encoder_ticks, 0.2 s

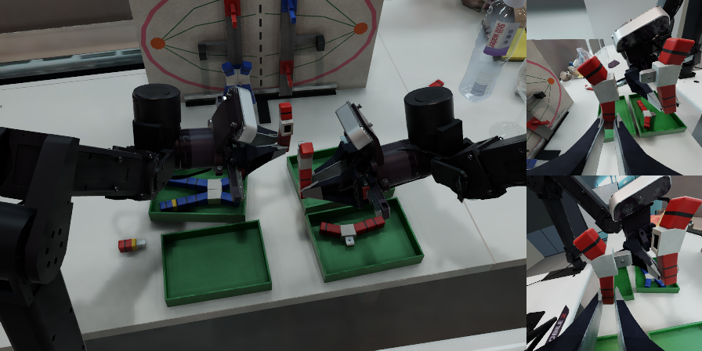R joints 25 93 39 30 -67 -9, 256 -13 146, -6 99 -16, 97 2 -25, 15. L joints -20 102 51 30 65 33, 338 16 148, 6 -99 -14, -98 -3 -20, 16. Camera -148 109 715, 60 -8 -79, -14 -99 0
2329,3107,2487,2389,1291,1941,15,1816,3212,2634,2391,2783,2424,16

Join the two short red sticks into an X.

2348,3133,2512,2442,1302,1984,0,1818,3212,2635,2392,2786,2424,0
